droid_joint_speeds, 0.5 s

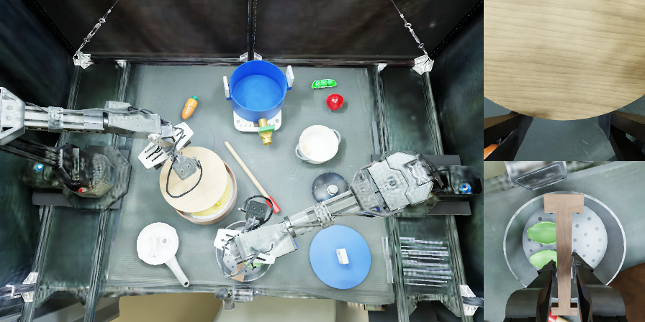R joints 22 35 -21 0 75 130, -207 8 61, 0 -1 -100, 28 96 -1, 16. L joints 12 -11 42 1 60 58, 61 226 82, 1 2 -100, -67 74 1, 62. Camera -211 12 924, 29 1 -96, 2 -100 0

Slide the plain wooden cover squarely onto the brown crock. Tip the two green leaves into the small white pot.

[0.00, 0.00, 0.01, 0.00, -0.01, -0.01, 1.00, -0.13, 0.08, -0.08, 0.00, 0.00, -0.13, 0.00]
